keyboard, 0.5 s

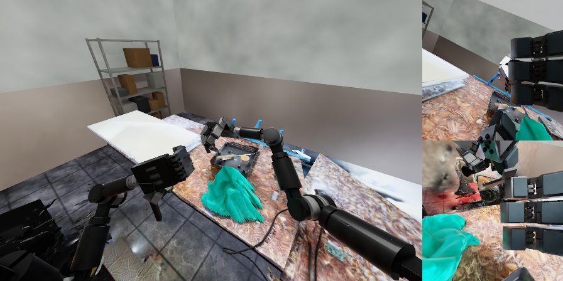R -29 404 550, -41 58 -71, 29 -66 -70, 1, tips -113 -74 123, -86 -82 113, -60 -96 113, -38 -114 105. L -116 417 432, 9 41 91, 53 -79 31, 21, tips -111 71 127, -95 96 123, -71 113 123, -49 132 116. Base. Camera 601, 0 55 83, 100 0 0

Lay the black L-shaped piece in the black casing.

R> d42 f26 w28 i18 q5 l10 x1 L> a21 f12 w20 k27 q12 j7 x1
